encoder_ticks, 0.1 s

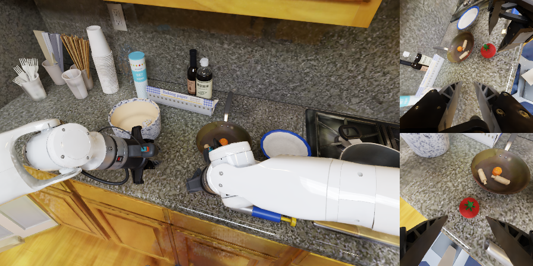R joints 31 -66 -26 -112 154 23 -47, 454 39 77, 45 23 -86, 46 -89 0, 77. L joints -76 -18 72 -125 -52 31 -26, 465 190 141, 58 -35 -74, -82 -25 -52, 25. Camera 87 -15 668, 68 15 -72, 21 -98 0
2404,1302,1749,776,3795,2305,1516,77,1180,1843,2871,622,1460,2405,1747,25

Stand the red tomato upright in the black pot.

2388,1294,1741,795,3776,2305,1529,77,1180,1843,2871,622,1460,2405,1746,24
